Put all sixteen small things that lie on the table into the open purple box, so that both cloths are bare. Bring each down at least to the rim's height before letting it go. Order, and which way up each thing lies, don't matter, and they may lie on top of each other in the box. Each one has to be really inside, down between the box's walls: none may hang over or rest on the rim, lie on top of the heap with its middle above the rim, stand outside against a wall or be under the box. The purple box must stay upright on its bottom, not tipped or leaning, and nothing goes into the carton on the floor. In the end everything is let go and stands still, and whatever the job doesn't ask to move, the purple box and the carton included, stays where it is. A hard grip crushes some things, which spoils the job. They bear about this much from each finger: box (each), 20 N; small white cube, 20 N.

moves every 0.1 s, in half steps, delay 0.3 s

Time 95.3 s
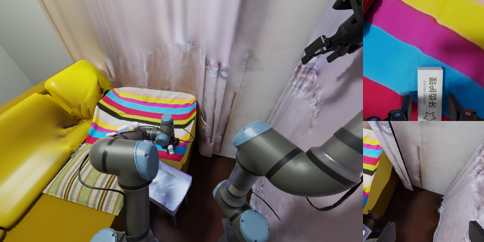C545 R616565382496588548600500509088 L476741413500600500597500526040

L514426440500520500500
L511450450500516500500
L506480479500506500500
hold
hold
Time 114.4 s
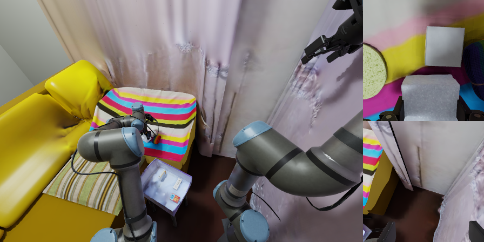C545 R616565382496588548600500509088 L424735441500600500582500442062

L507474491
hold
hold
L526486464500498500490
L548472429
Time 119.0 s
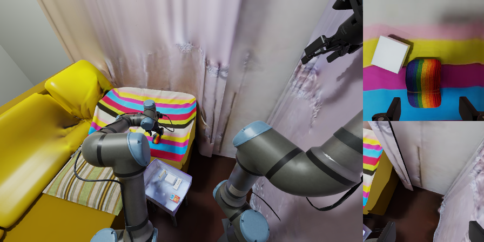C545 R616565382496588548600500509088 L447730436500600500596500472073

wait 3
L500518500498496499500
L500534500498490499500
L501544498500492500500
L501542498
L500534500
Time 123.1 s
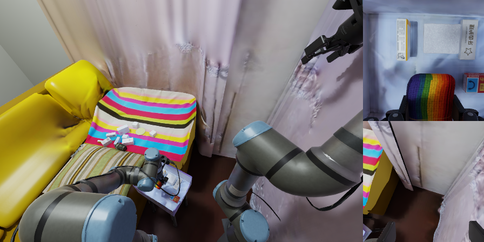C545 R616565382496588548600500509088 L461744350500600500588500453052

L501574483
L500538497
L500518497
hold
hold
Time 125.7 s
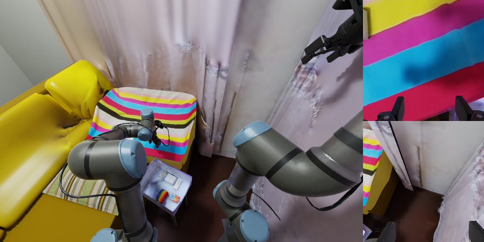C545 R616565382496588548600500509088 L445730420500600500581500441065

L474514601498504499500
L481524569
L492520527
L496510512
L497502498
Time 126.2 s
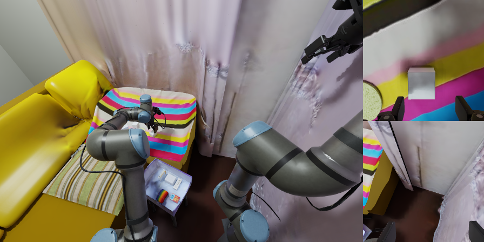C545 R616565382496588548600500509088 L438729451500600500578500438065

hold
L498518499
L500534497
L498548499
L498548499
L500538500
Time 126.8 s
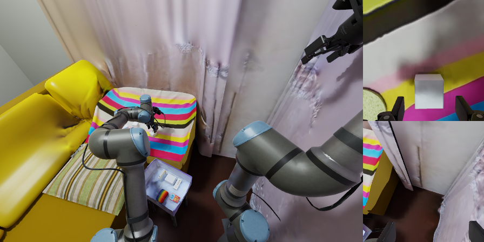C545 R616565382496588548600500509088 L437732453500600500578500438065

L498528499
L498516499500498500472
L498510499500498500472
L500484490500498500473
L501464483499500502489
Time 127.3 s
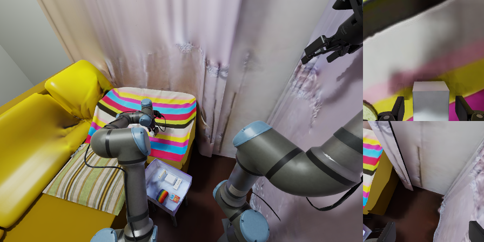C545 R616565382496588548600500509088 L437740453500600500578500438065

L505446448
L507444424500498500500
L505464438
L503484477
hold
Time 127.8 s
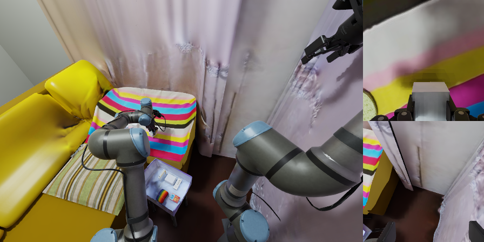C545 R616565382496588548600500509088 L438735447500600499579500438037

hold
L503492454
L506482408500496500500
L510476361502494501500
L513480347502492501500
L513488335500492500500
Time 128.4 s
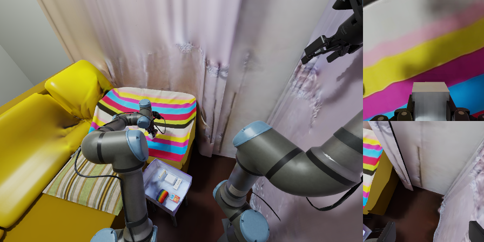C545 R616565382496588548600500509088 L439730434500600499579499439037

L514492333500490500500
L515500336500490500500
L513506337502490501500
L514518340500492500500
L512528339500494500500
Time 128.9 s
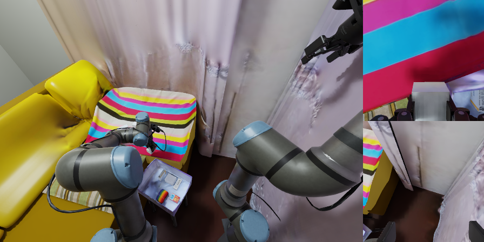C545 R616565382496588548600500509088 L442728397500600500584500445037

L512548352500494500500
L511560366
L510580393500496500500
L508590412
L506606441500498500500
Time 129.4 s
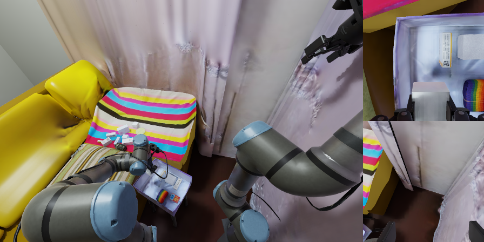C545 R616565382496588548600500509088 L445735364500600499586500450037

L505614458
L502598481
L500576490
L500538497
L500516497
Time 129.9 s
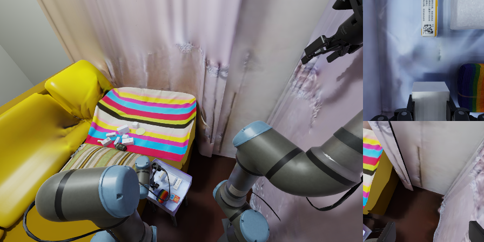C545 R616565382496588548600500509088 L446757349500600500587500451037

hold
hold
L500496500500498500512
L500494500500498500512
L500462500500500500511
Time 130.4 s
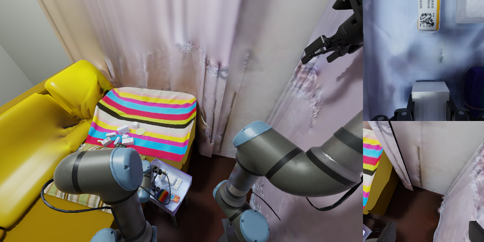C545 R616565382496588548600500509088 L446765348500600500587500451037

L500434500
L495392506
L491378511
L470378535503496500500
L455396551
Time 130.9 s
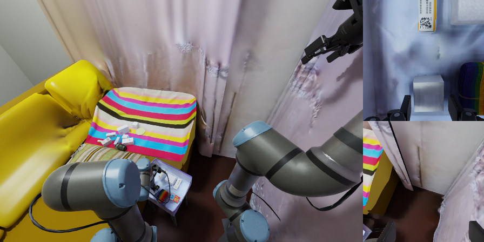C545 R616565382496588548600500509088 L446756348500600499587500451049

L430422580500492500493
L417436592500490500493
L401458610500486500493
L395470614500484500500
L390484620500482500500
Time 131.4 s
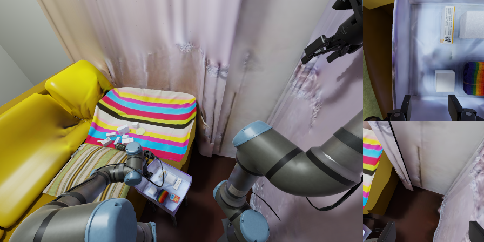C545 R616565382496588548600500509088 L436732359500600500589500454046

L390490620500482500500
L390494620498482499500
L390494620498480499500
L390494620498480499500
L390494620499482502500
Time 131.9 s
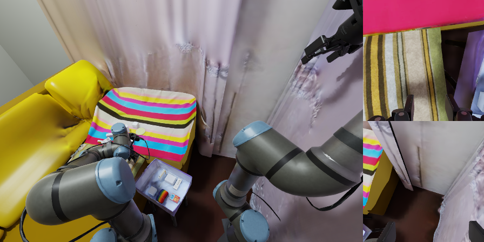C545 R616565382496588548600500509088 L412727386500600501594500467042

L390498620499484502500
L390502620500484500500
L397510612500486500500
L404514605500488500500
L432526574498492499500
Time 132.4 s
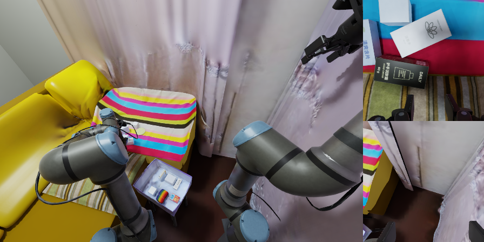C545 R616565382496588548600500509088 L386725414500600500598500480042

L454532548
L484526518
L494510508
hold
hold
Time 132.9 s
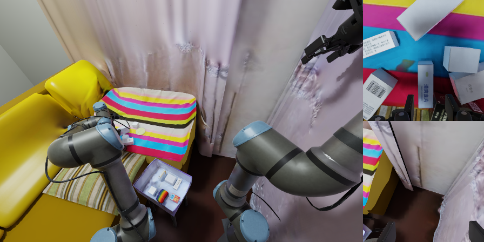C545 R616565382496588548600500509088 L370729433500600500599500488042

L499518502
L499536502
L499550502
L500550500
L501540498
L501530498
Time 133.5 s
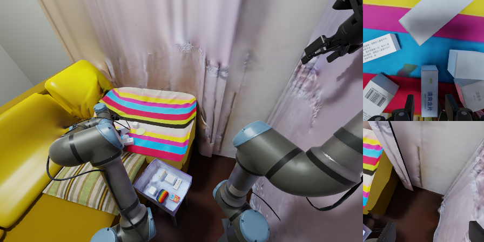C545 R616565382496588548600500509088 L369733434500600500599500488042

L501516498500500500477
L500510500500500500477
L501482498500500500477
L500460500500500500493
L500420500
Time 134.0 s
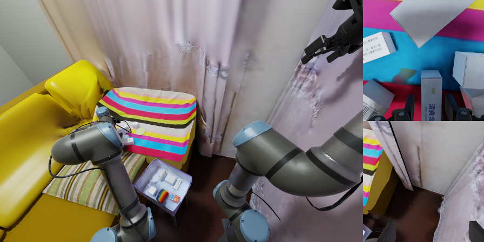C545 R616565382496588548600500509088 L369740434500600500599500488034

L502396501
L500424500
L500466500
hold
hold
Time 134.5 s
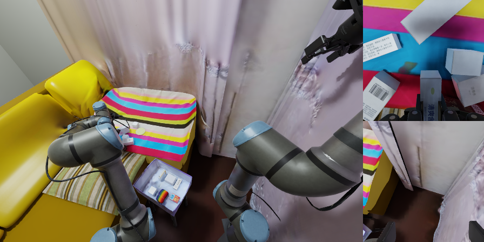C545 R616565382496588548600500509088 L369725433500600500599500488019

L525484479500494500500
L548470459500488500500
L584476426500472500500
L605496409500462500500
L618508395500450500500
L617508396502448501500
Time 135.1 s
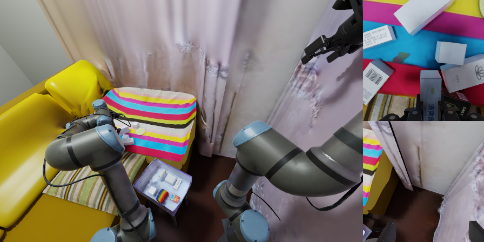C545 R616565382496588548600500509088 L375722428500600500600500493019

L617508396502442501500
L617510396500440500500
L617508396500438500500
L617510396500438500500
L617508396502440501500
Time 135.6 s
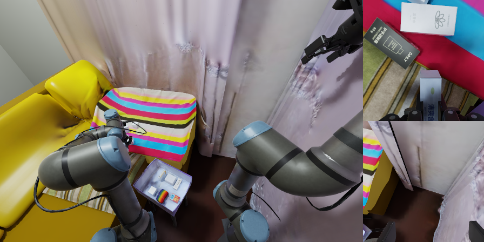C545 R616565382496588548600500509088 L404724402500600500592500538019

L617510396500442500500
L617510396500448500500
L618510395500452500500
L599522410500464500500
L581536426500474500500
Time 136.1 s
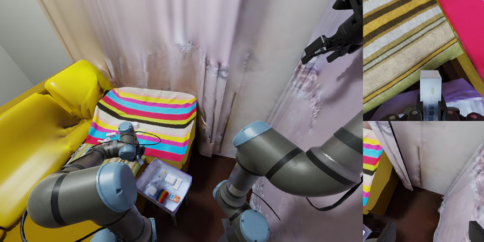C545 R616565382496588548600500509088 L428726380500600500568500574019

L545580459500488500500
L521610483
L502634497
L501632498
L501604498
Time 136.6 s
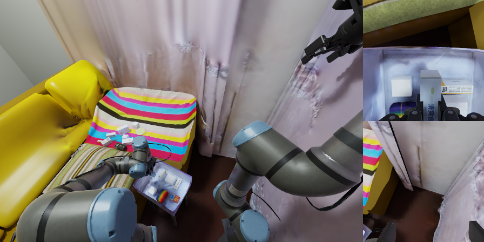C545 R616565382496588548600500509088 L447736364500600500549500587019

L501576498
L501534498
L500514497
hold
hold
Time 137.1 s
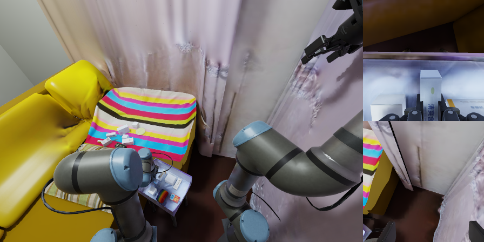C545 R616565382496588548600500509088 L447760364500600500549500587019

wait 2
L500498500500498500512
L500496500500498500512
L500462500500498500512
L500430500
L496394515
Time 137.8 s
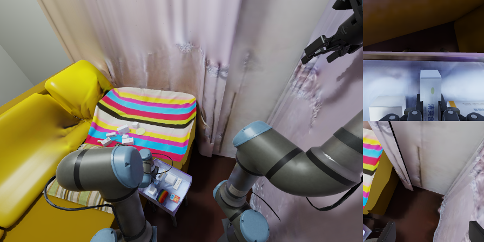C545 R616565382496588548600500509088 L447761363500600500548500587030

L490384525
L478392557
L471410579500502500500
L457438616500504500540
L448454634500504500540
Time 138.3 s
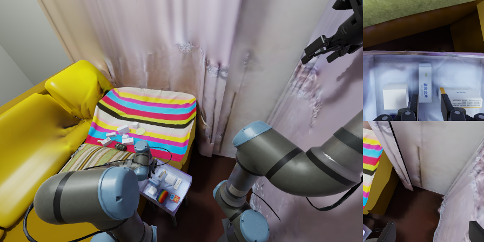C545 R616565382496588548600500509088 L446742366500600500548500588031

L440478654500502500540
L439490655500502500540
L439502658500504500530
L438504657500504500518
L440506657500504500505
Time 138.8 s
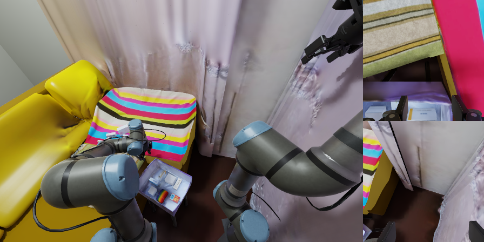C545 R616565382496588548600500509088 L435729395500600500550500587063

L438506657
L439510655500504500500
L438514657
L443528646
L448540637497502500500
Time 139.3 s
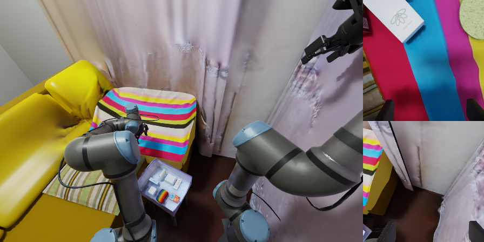C545 R616565382496588548600500509088 L421729432500600500552500585087

L464550591
L477552555
L492534517
L497516510
hold
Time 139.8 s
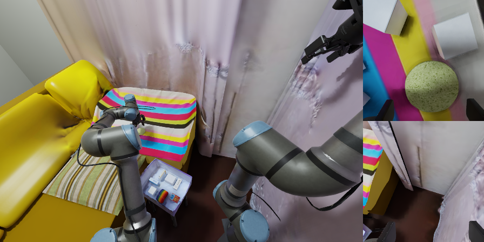C545 R616565382496588548600500509088 L409736461500600500554500584087

hold
L502512501
L503522500
L501528498
L502530497
L501524498
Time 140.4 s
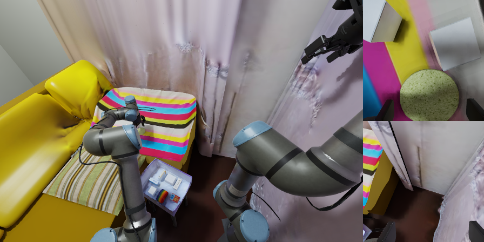C545 R616565382496588548600500509088 L409740463500600500554500584087

L501518498
L501510498500500500480
L501508498500500500480
L506484492500500500481
L511462483500500500488
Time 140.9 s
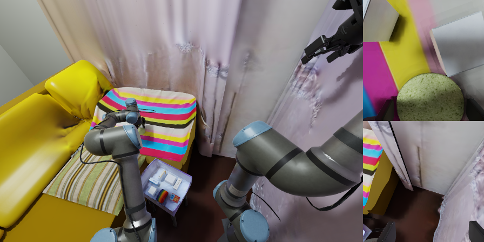C545 R616565382496588548600500509088 L409745463500600500554500584087

L529448454500500500488
L544448431500500500488
L535466449
L516482480
hold
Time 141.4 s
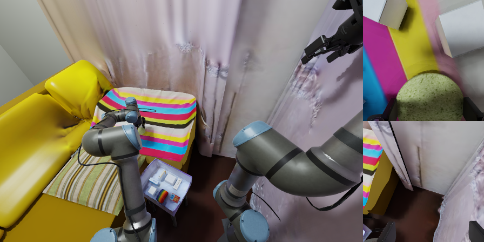C545 R616565382496588548600500509088 L412739457500600499554500584079

hold
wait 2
L525492461
L548484423
L572482383
L577486373503498500490
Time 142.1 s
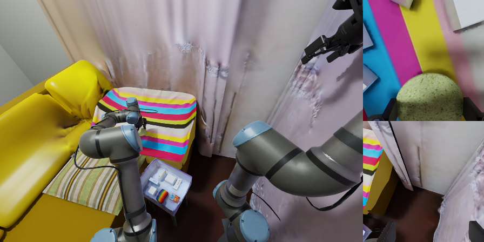C545 R616565382496588548600500509088 L415736452500600499554501584079

L585494363
L586498364500496500490
L586504364
L585504363
L582506363502498501490
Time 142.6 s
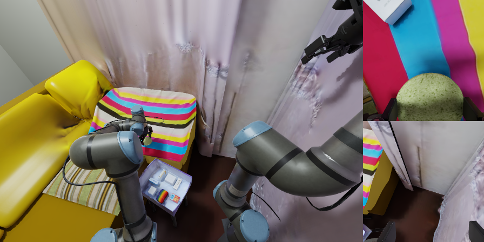C545 R616565382496588548600500509088 L432734425500600500553500585079

L584506365
L584508365500496500490
L585506363
L585512363
L584516365503498500490
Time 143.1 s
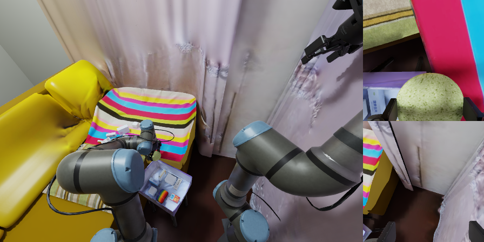C545 R616565382496588548600500509088 L451736393500600499551501586079

L582528366
L581536368
L574552380
L568562391500498500490
L553578417
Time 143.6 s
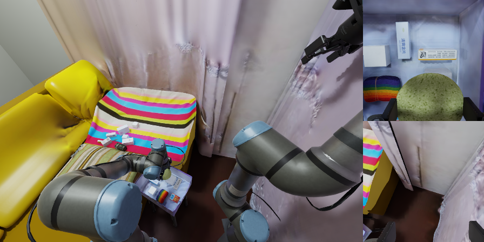C545 R616565382496588548600500509088 L471740361500600500550500587079

L540590433
L521582463
L510568480
L502536497
L501516498
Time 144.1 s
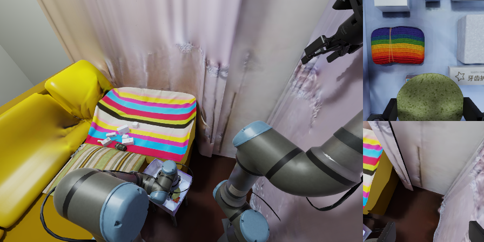C545 R616565382496588548600500509088 L484756340500600500549500587079

hold
hold
L501498498500500500514
L501496498500500500509
L491470508500502500509
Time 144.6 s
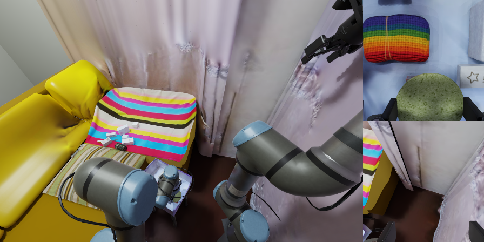C545 R616565382496588548600500509088 L484763339500600500549500587079

L482446519500504500500
L454426555500516500500
L433426579500526500500
L407430605500538500500
L402438609501542498500
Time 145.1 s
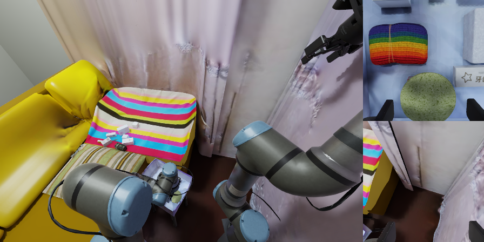C545 R616565382496588548600500509088 L482757341500600500551500586087

L396450616500550500500
L396456616500554500500
L393462620502560501500
L393466617500562500500
L392468618500566500463
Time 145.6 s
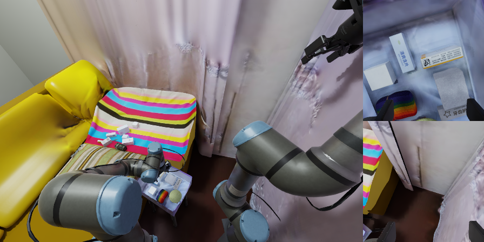C545 R616565382496588548600500509088 L462742365500600500576500565087

L391468615500568500463
L391468615500568500463
L393468617500568500480
L392470618500568500495
L393470617500570500500
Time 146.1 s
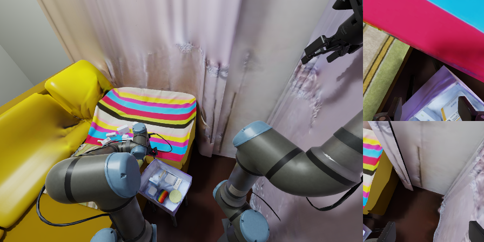C545 R616565382496588548600500509088 L437734392500600500598500519063

L391470615499568502500
L393470617499566502500
L391472615500562500500
L392472618500562500500
L393476617500556500500
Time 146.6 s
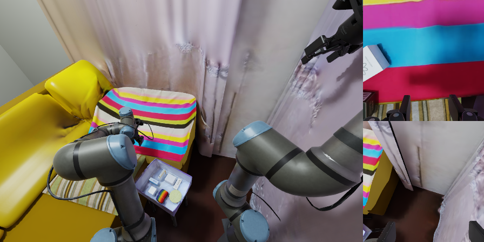C545 R616565382496588548600500509088 L413727419500600500593500464051

L392478618500554500500
L396486609500544500500
L403492604500540500500
L431510575500526500500
L450520550498516499500
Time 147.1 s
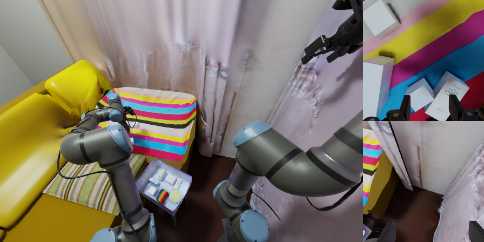C545 R616565382496588548600500509088 L388720447500600500567500426051

L480518520
L489508507
hold
hold
hold
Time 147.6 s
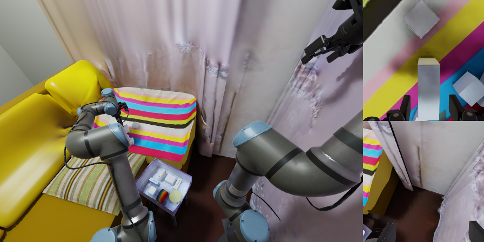C545 R616565382496588548600500509088 L375722461500600500554500416051

hold
L499516502
L499532502
L499546502
L500550500
L500540500
